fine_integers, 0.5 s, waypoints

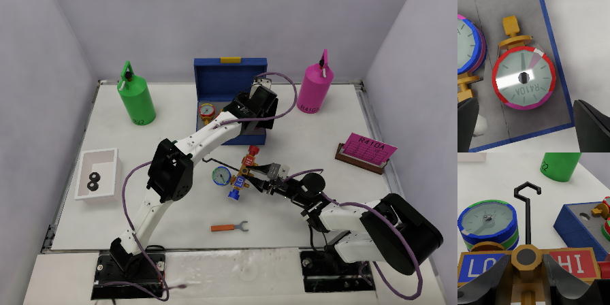R 234 -50 160, 42 90 8, 85 -42 31, 22. L 469 -92 128, 74 -20 -64, -26 -97 0, 71. Camera -173 20 939, 52 -1 -85, -2 -100 0
23388,-5000,16001,-13479,-11989,-17945,2194,46888,-9218,12800,27177,-3588,12798,7114

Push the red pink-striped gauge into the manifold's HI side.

23435,-4968,16105,-13341,-12064,-17934,0,48534,-9736,10750,27387,-3658,12503,7140
